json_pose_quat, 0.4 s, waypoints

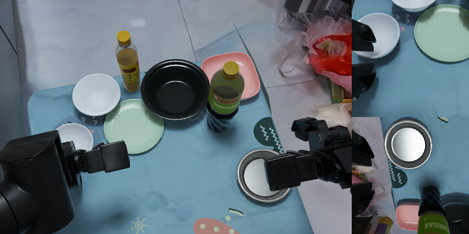R 414 -269 131, 47 -2 -88, 88 1 47, 28. L 508 189 40, 36 0 -93, -93 0 -36, 20. Camera 167 39 921, 41 -9 -91, -22 -97 0
{"right": {"position": [0.414, -0.269, 0.131], "rotation": [0.177, 0.686, 0.687, 0.164], "gripper": 0.028}, "left": {"position": [0.508, 0.189, 0.040], "rotation": [0.130, -0.697, 0.694, -0.128], "gripper": 0.020}}

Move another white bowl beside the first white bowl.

{"right": {"position": [0.414, -0.270, 0.131], "rotation": [0.177, 0.685, 0.688, 0.163]}, "left": {"position": [0.508, 0.189, 0.044], "rotation": [0.134, -0.694, 0.695, -0.134], "gripper": 0.000}}
